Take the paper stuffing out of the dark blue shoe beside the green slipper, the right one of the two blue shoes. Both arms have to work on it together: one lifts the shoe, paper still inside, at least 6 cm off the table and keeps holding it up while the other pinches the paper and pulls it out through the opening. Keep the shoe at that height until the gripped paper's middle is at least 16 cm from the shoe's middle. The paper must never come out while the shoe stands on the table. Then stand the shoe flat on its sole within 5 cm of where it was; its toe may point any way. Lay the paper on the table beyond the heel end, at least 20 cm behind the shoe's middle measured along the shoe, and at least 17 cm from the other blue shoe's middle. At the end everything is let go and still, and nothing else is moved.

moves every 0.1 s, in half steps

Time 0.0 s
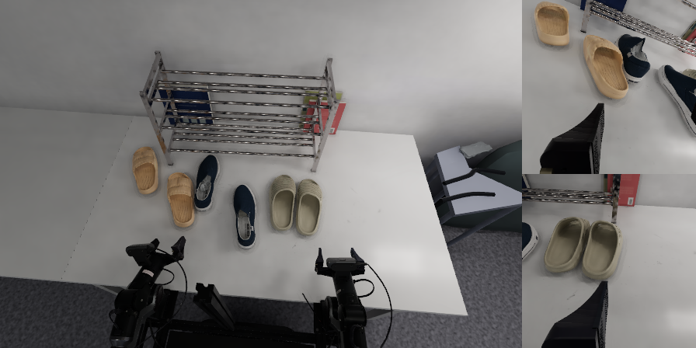C557 R568730325503540592600494500100 L428730332521541589593464495100

R495496509497498500500
R491492516494496500500
R483484538494490500500
R475474555494484500500
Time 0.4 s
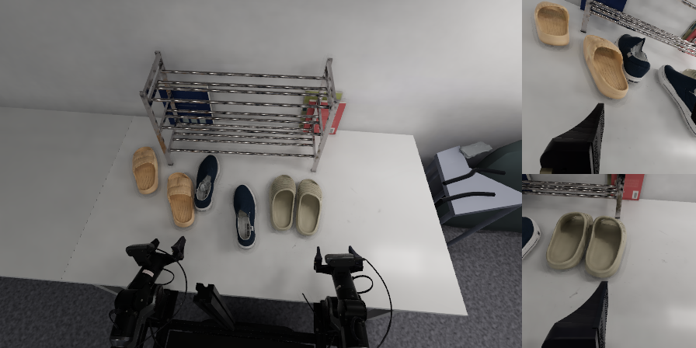C557 R567731326501544590600494502100 L428730332521541589593464495100

R459468568500478500500
R444468570504474501500
R455474551504480501500
R452482543502482501500
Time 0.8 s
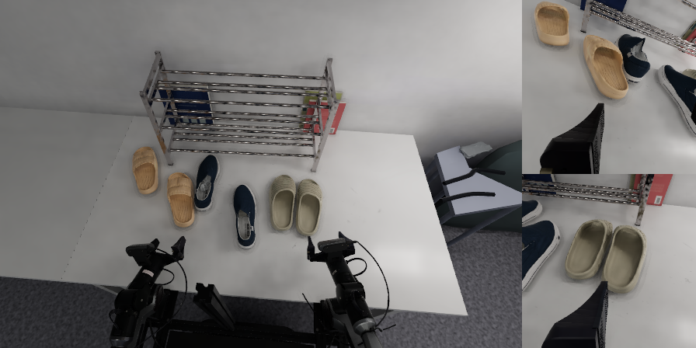C557 R559728336487546588598495517100 L428730332521541589593464495100

R445490542497480503500
R457494531499484502500
R477492520502492501500
R494492510
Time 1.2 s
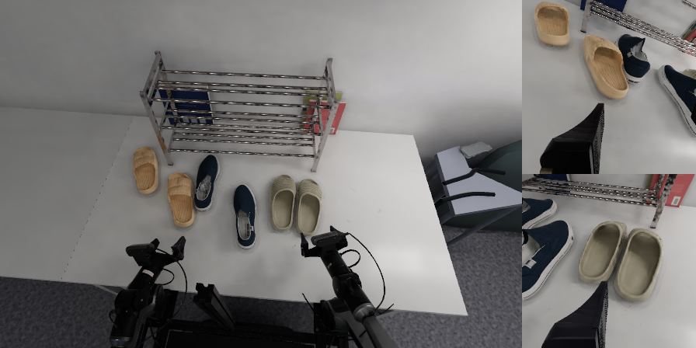C557 R553728340480547586597496525100 L428730332521541589593464495100

R496492507
R499492507
R499492507
R498494506
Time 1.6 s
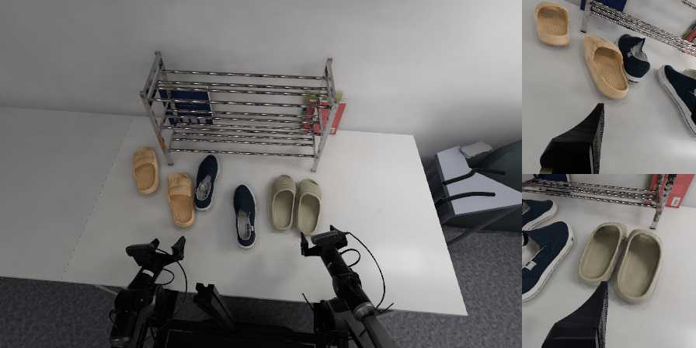C557 R553727340480547586597496525100 L428730332521541589593464495100

R499496504
hold
hold
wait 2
R479494508502492501500
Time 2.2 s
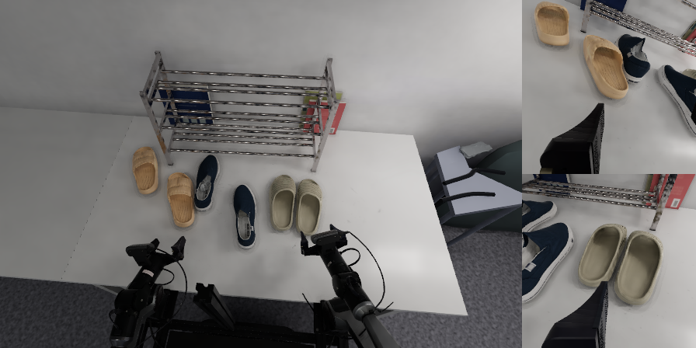C557 R552727341479547586597496525100 L428730332521541589593464495100

R459486520504486501500
R438478531506482502500
R429476536507482504500
R423476536507484504500
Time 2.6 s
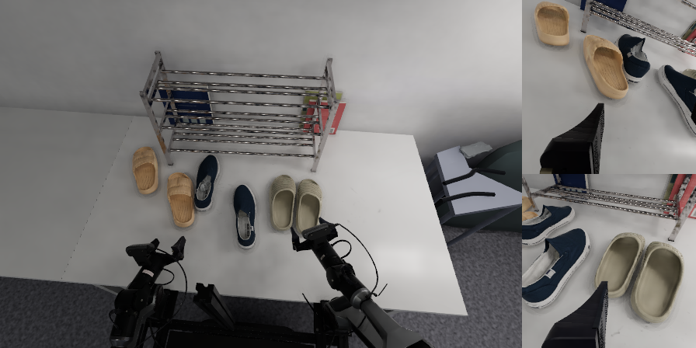C557 R542724346469544584593497536100 L428730332521541589593464495100

R445482526506490502500
R445488523503494503500
R438492522502494501500
R422494525502492501500
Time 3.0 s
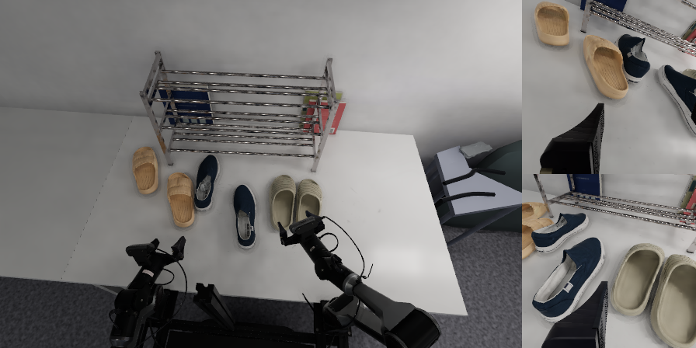C557 R531722350464542583591498541100 L428730332521541589593464495100

R444494518
R443502511
R432510504498500499500
R419512504496502499500
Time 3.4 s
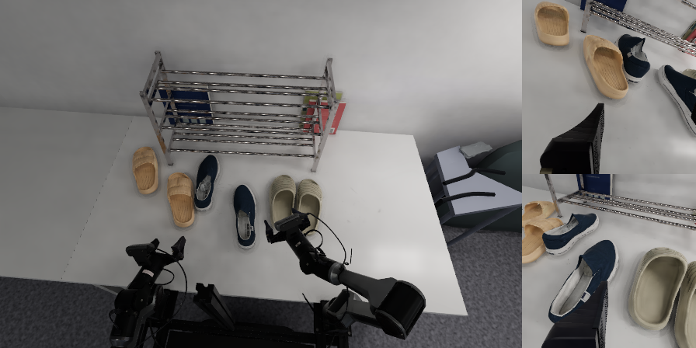C557 R519723352462543582590498543100 L428730332521541589593464495100

R445508502
R447514491496506499500
R441522480494506498500
R429528472491508498500
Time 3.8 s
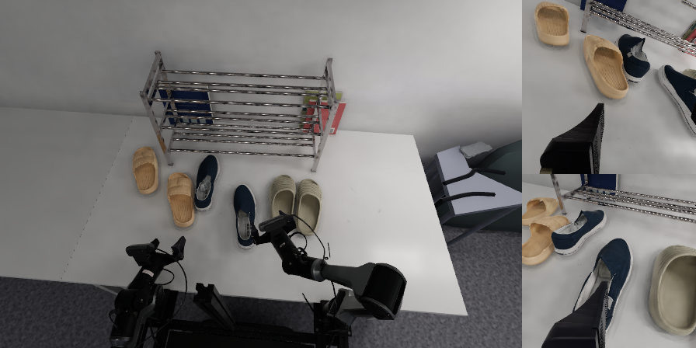C557 R508726350465546581591498541100 L428730332521541589593464495100

R452520479493506499500
R457522470493508499500
R456524462493508496500
R453526456493508496500
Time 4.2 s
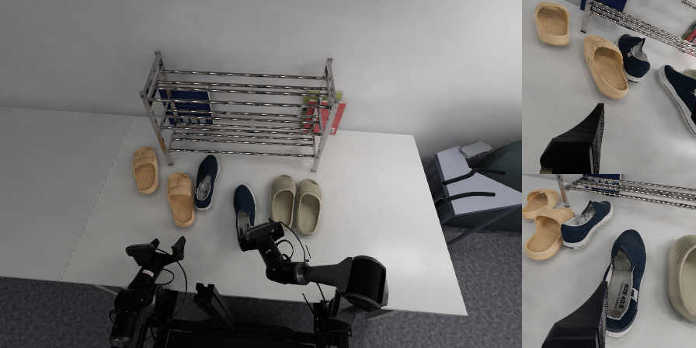C557 R499730345469550581593498537100 L428730332521541589593464495100

R462524461491508498500
R472520465493506499500
R480516469494506498500
R485512471
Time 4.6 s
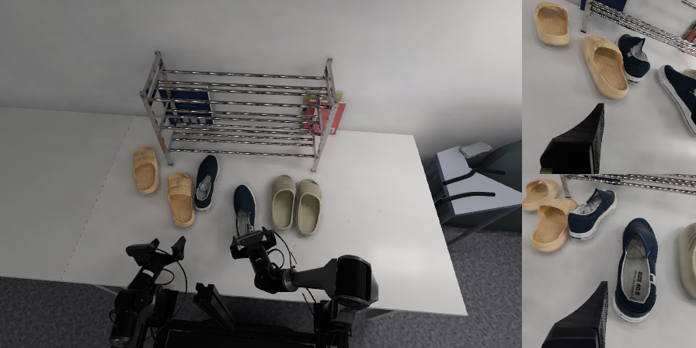C557 R494733339472553580594498534100 L428730332521541589593464495100

R489510477496504499500
R492508482
R492508485
R492508485
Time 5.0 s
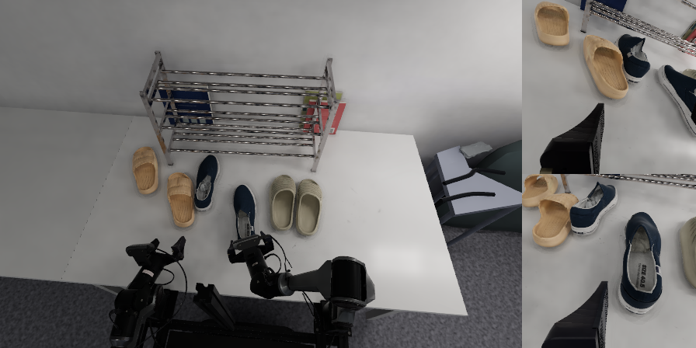C557 R493735336474554580595498532100 L428730332521541589593464495100

R492506485497502500500
R491506486
R494504492
R498502496
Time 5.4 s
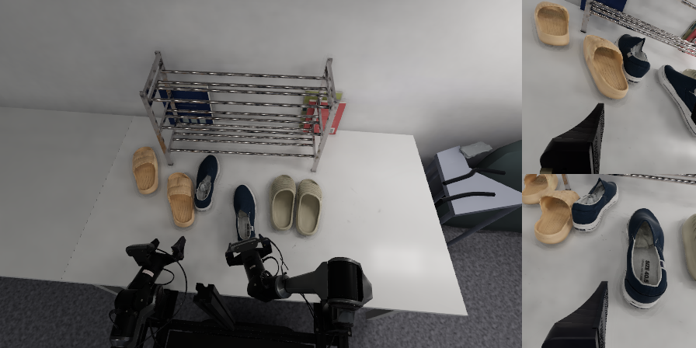C557 R491736334475555579595498531100 L428730332521541589593464495100

hold
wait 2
R499520513497508500500
R499538526494518500500
R500556537492522501500
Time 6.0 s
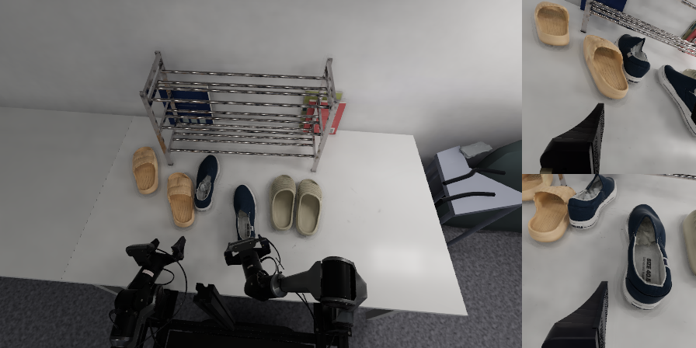C557 R491740336479557580596497527100 L428730332521541589593464495100

R503560540493524502500
R502554537493520502500
R500540527496514502500
R499530523496508502500
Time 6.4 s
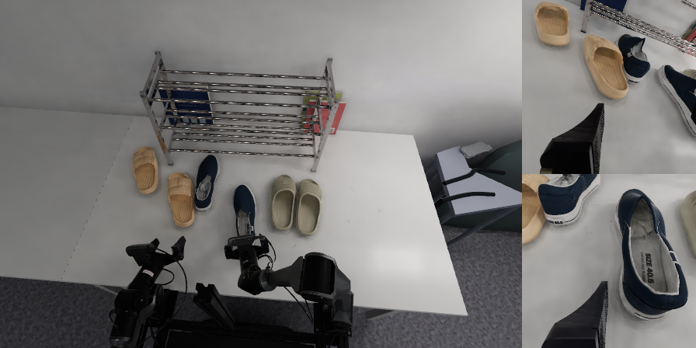C557 R492748341488559580599497516100 L428730332521541589593464495100

R498528520497504503500
R498524517497504503500
R495522514
R495518512496502502500
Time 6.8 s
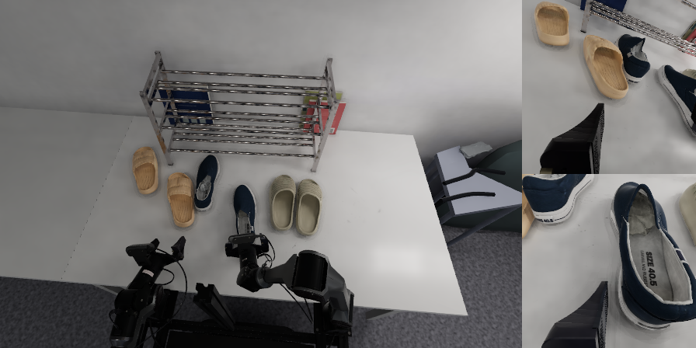C557 R492752343491560580599498513100 L428730332521541589593464495100

R495516509
R496516510
R498518509
R498516509497500503500
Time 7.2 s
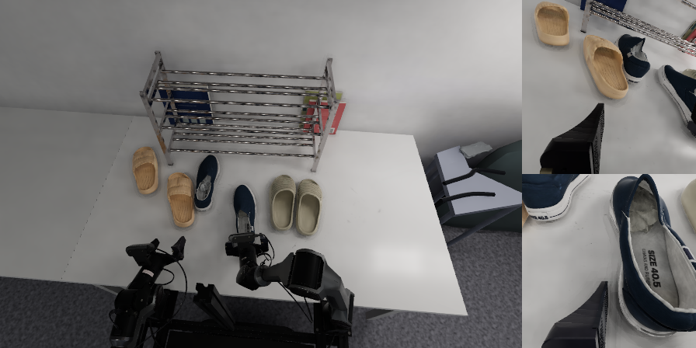C557 R492754345492561579599497512100 L428730332521541589593464495100

R496510507497500503460
R496504505499500502460
R495502503499498502460
R496502502499498502460
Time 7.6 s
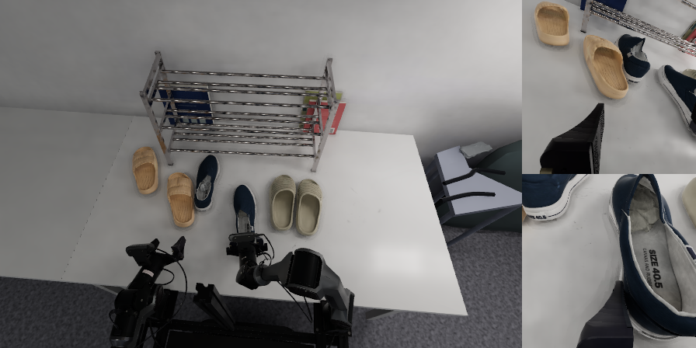C557 R492755345492561579599498512069 L428730332521541589593464495100

R496502502499498502460
R496502502499498502460
hold
hold
hold
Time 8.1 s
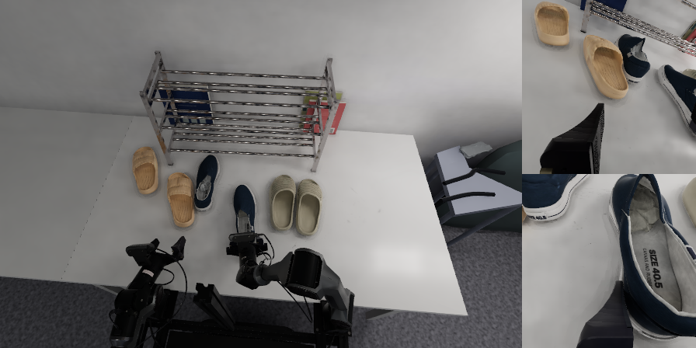C557 R492755345492561579599498512069 L428730332521541589593464495100

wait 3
R499490504502500501490
R501478508504500501490
R501450520510502501490 L500492503
R500424530517502502490 L500484506502502501500
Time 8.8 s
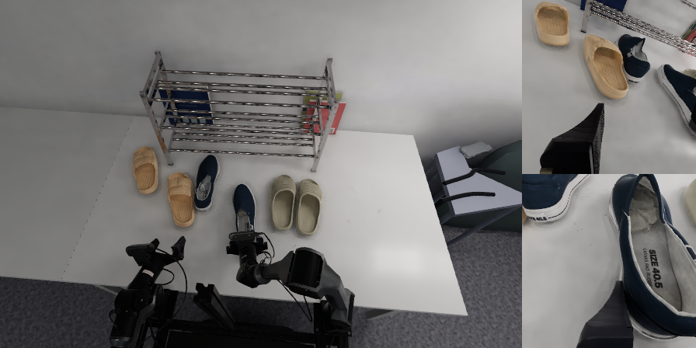C557 R492754346491561579599498513069 L428730332521541589593464495100

R500418530520502502490 L502480507
R504384544530506505490 L508448518505508504494
R508356558539508505490 L513418527508512507494
R512330572547510504490 L522382538509516508494
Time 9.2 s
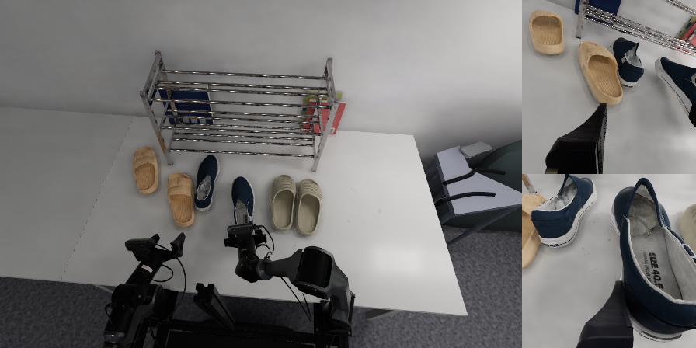C557 R490742352489554584599500513069 L429723334523541588594467490094

R513362554538508502490 L516410530509512505500
R515364550538508502490 L519404533508512507500
R513354552540510503490 L526394537509512508500
R511330560544510504490 L537370543512512511500
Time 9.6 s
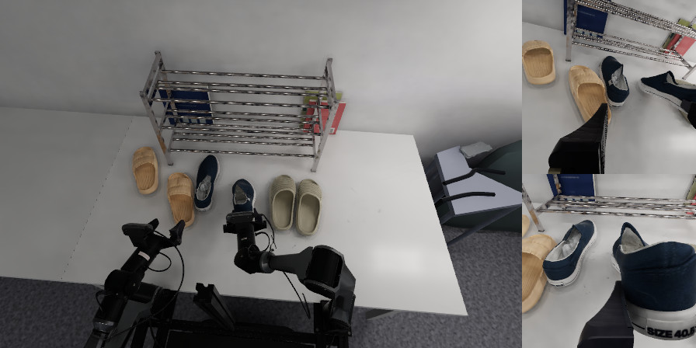C557 R490726361490540591599499512069 L433705340528537589594472482092

R511358545537510503490 L527410529508508507494
R514356542538510502490 L530414526509512505494
R517394526530510502490 L522452517505508504500
R518418516521510503490 L516470512500504503500
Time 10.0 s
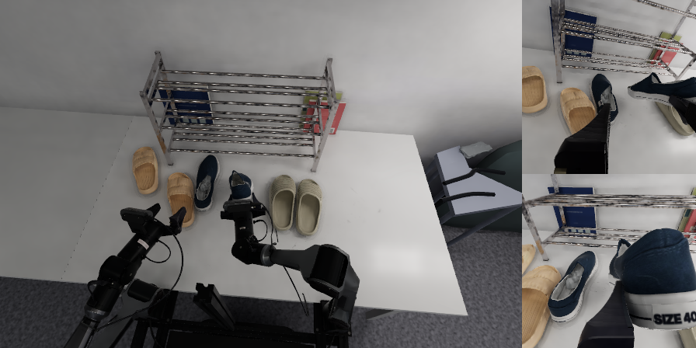C557 R489713367490529595599498511068 L436692344532533589594475475086

R517438505516508503490 L510492504499496502500
R515404519524510503490 L525454511505498504500
R515358534536512505490 L544412517513502506500
R517322547546514506490 L557374523520504507500
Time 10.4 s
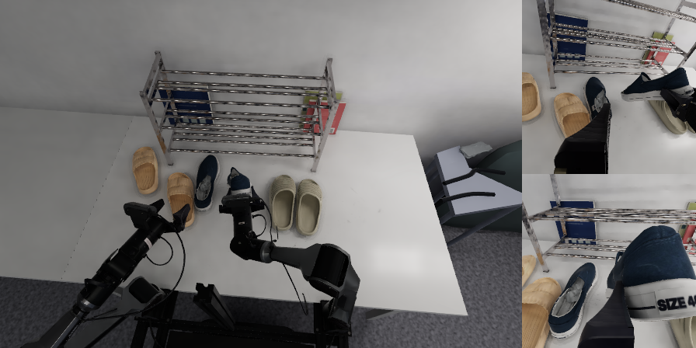C557 R488704371491521597600498510068 L442685345536533587593478470086

R520354531539512505490 L537398522520496504494
R523352528540514506490 L535388518523496501494
R522342530541514504490 L542392510520500502500
R521320534549516505490 L554378502520506504500
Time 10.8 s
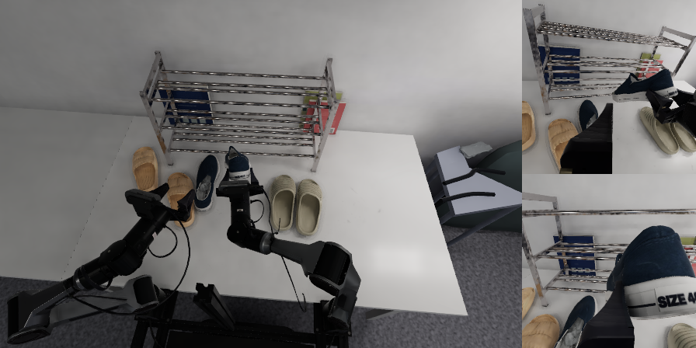C557 R487685378493504600600498507068 L449666347537522590592483466081

R523360520540516503490 L538414502514504505500
R522362517538516502490 L538416499514502505500
R522356517543516500490 L543412493515504508494
R523334520550518501490 L552392490519506509494
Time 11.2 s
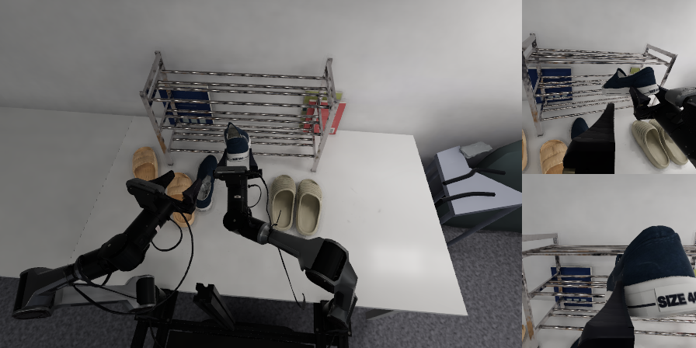C557 R487667384497486599600497503068 L456650346541514590591486461077

R528318514557520502490 L549390487519506509494
R533316508560522502490 L547394486518504510500
R537324498558524501490 L546402487516504509500
R538332490558524501490 L546408490516504509500
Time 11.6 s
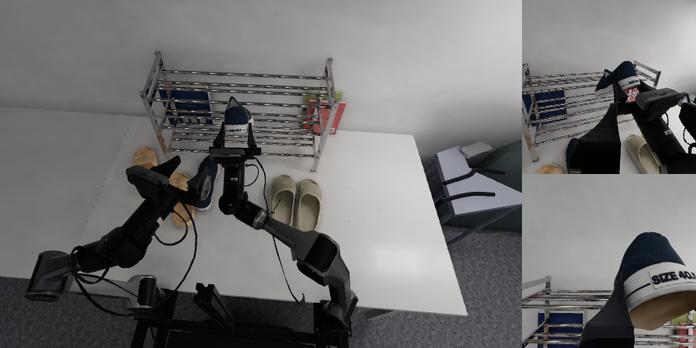C557 R488644389503460591600496495068 L464632343545507589589492456073

R541344480557524499490 L545416491515504508494
R539352473557524499490 L543420493515504508494
R542364465557524499490 L541428496516504506494
R541370459557526499490 L540434500516504506500
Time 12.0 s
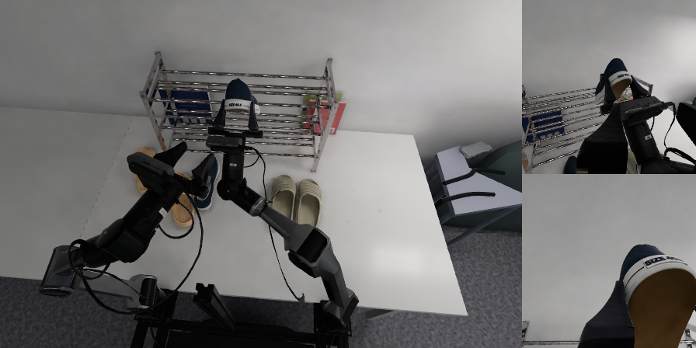C557 R490625389508436577599495486068 L470618342547500588588497453065

R541384451555526498490 L540440503514506505500
R540392445555526495490 L541442504513508503500
R539402441555526495490 L539452507510508504494
R539410438555526495490 L539460507507508504494
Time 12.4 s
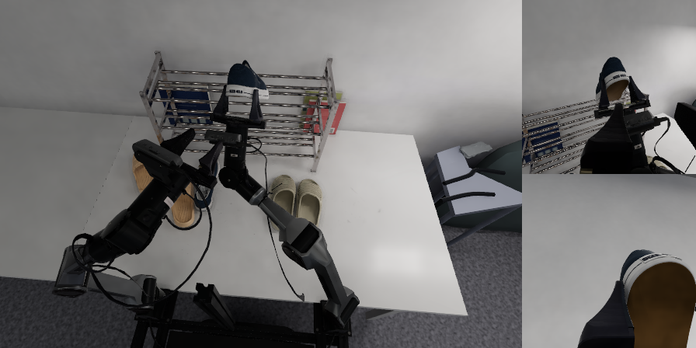C557 R492611386510418556596494474068 L475609344549496587587501451060

R535420433553526494490 L535468509507508504494
R534430431549524493490 L529474509506508502500
R529446440537518498490 L523484507503506503500
R527452442534516501490 L520490504
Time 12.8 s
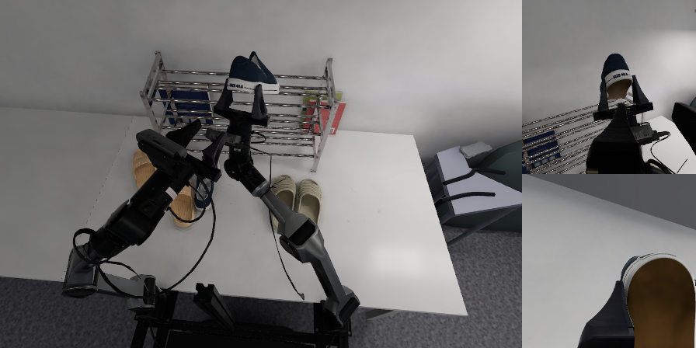C557 R494604381507407536592493462068 L478605345551494586586503449056

R527458442531514501490 L519494503503504503500
R528460444530514500490 L517494505
R528464450526512501490 L516496503
R529466451524508503490 L514496502502504501494
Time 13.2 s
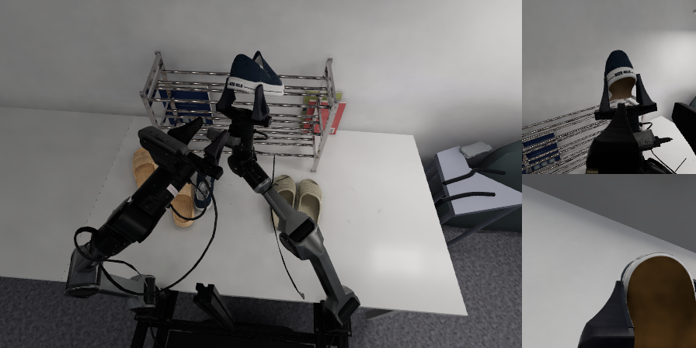C557 R494601377504403525589492455068 L479604346552494585585504448055

R527466452523508504490 L514498502502502501494
R527468452523506504490 L513498501
R528468450524508503490 L513498501
R525470456520506504490 L513498501
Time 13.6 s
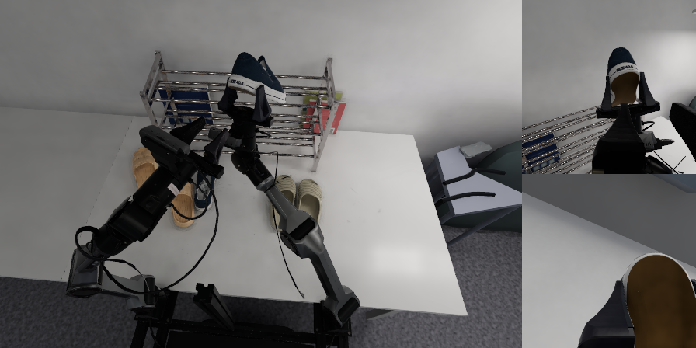C557 R495599375501401517587493451068 L480604346552493585585504448050

R524474460516504506490 L510498501
R523476464512500508490 L506500500
R522480469509498508490
R522480469508498509490
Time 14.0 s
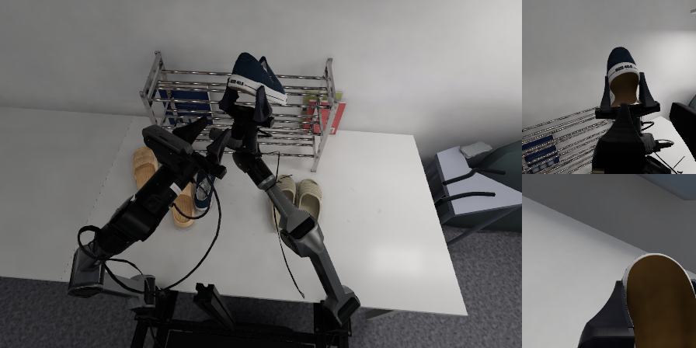C557 R495599374500401514586493450068 L481604346553493585585505448050

R524478470508498509490
R524476470508500509490
R521478473506500508490
R516486482505500507490
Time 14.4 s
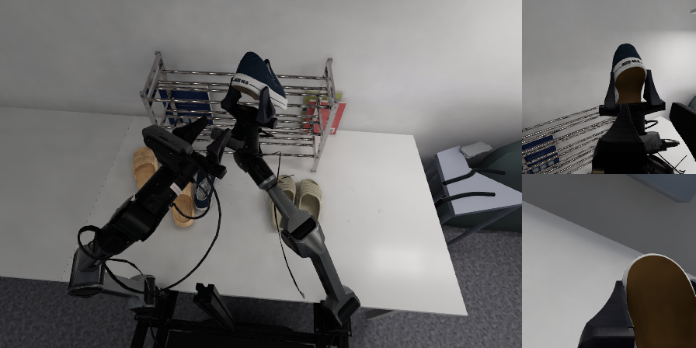C557 R498597371503401511586497449068 L481604346553493585585505448050

R508492491
hold
R495504506
R491508511
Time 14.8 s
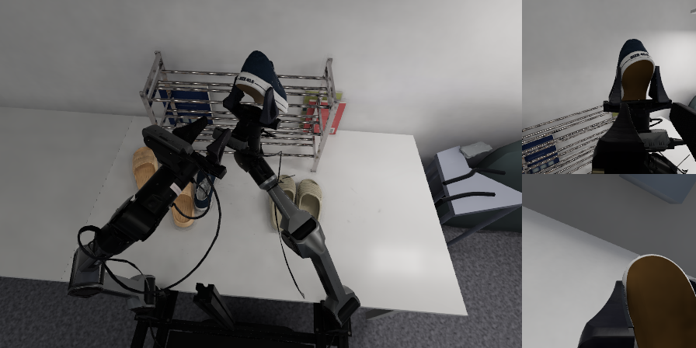C557 R500595369506401509586501450068 L481604346553493585585505448050

R491510511
R492508509
R492508509
R493506508
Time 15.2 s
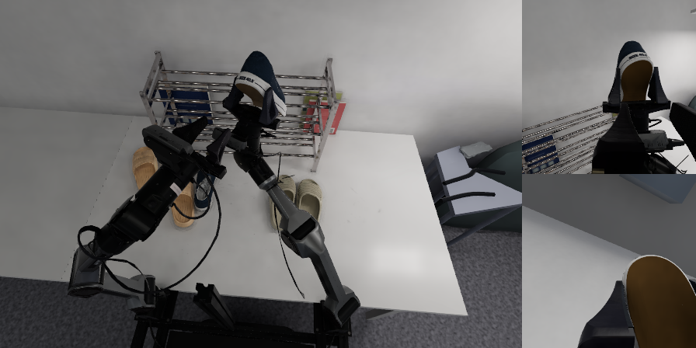C557 R499596369506401509586501450068 L481604346553493585585505448050

R495504506
R496502505
hold
R501498498
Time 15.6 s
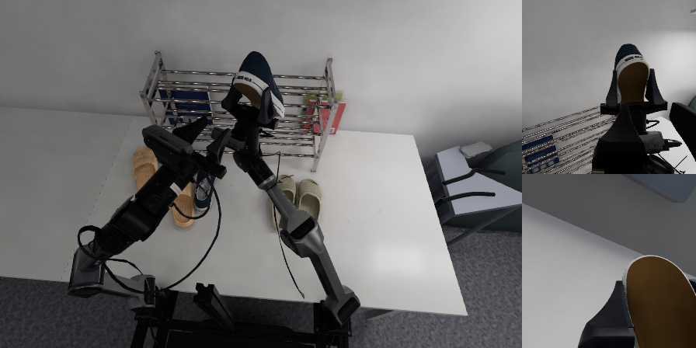C557 R498597370505401510586499450068 L481604346553493585585505448050

R504496495
R503498497
R503498497
R503498497
R503498497
R503498497
R503498497
hold
R503498497
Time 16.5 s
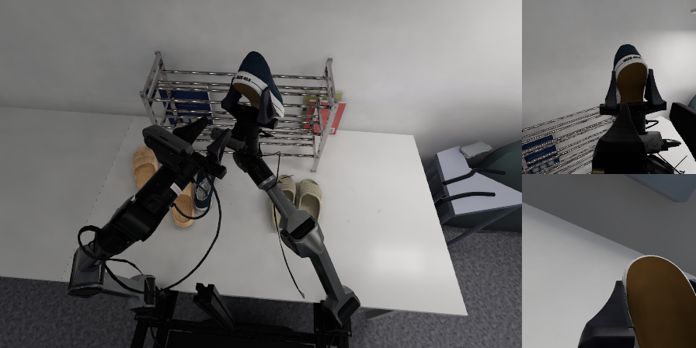C557 R498597371504401511586498450068 L481604346553493585585505448050

R503496497
R503496497
R503496497
hold
